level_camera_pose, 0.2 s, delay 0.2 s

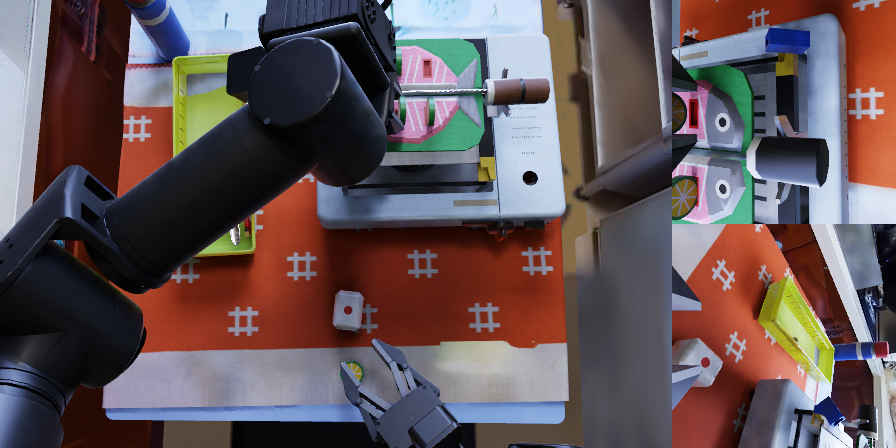R 21 746 -38, -57 42 71, 81 11 58, 42. L 51 640 259, 36 93 0, 0 0 100, 33. Camera 843, -2 98 19, 100 2 0
R505686240443542571581511558042 L513660315536593500500500600033

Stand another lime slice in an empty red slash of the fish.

R503694235441539571578503563043 L512660315535593500499501600000
